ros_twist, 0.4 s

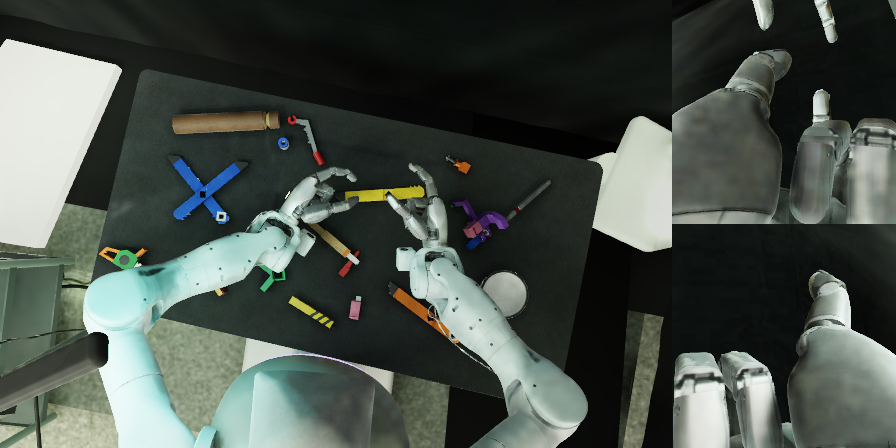R 528 -98 152, 47 88 9, -74 34 59, 95, tips -63 -44 200, -65 -157 197, -27 -79 96, -7 -82 91, 12 -87 82. L 505 -5 160, 22 -97 -9, 88 23 -42, 37, tips -51 73 195, -52 120 196, -26 78 97, -7 82 92, 11 86 82. Camera 381 10 1287, 4 1 -100, 16 -99 0

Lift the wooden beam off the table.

right_twist: {linear: {x: 0.000, y: 0.000, z: 0.000}, angular: {x: 0.00, y: 0.00, z: 0.00}}
right_gripper: {position: 0.095}
right_thumb: {thumb_x: 0.000, thumb_y: 0.000, thumb_z: 0.000}
right_index: {index_x: 0.000, index_y: 0.000, index_z: 0.000}
right_middle: {middle_x: 0.000, middle_y: 0.000, middle_z: 0.000}
right_ring: {ring_x: 0.000, ring_y: 0.000, ring_z: 0.000}
right_little: {little_x: 0.000, little_y: 0.000, little_z: 0.000}
left_twist: {linear: {x: -0.173, y: -0.136, z: -0.059}, angular: {x: 0.74, y: -0.31, z: -0.91}}
left_gripper: {position: 0.037}
left_thumb: {thumb_x: 0.000, thumb_y: 0.000, thumb_z: 0.000}
left_index: {index_x: 0.000, index_y: 0.000, index_z: 0.000}
left_middle: {middle_x: 0.000, middle_y: 0.000, middle_z: 0.000}
left_ring: {ring_x: 0.000, ring_y: 0.000, ring_z: 0.000}
left_little: {little_x: 0.000, little_y: 0.000, little_z: 0.000}
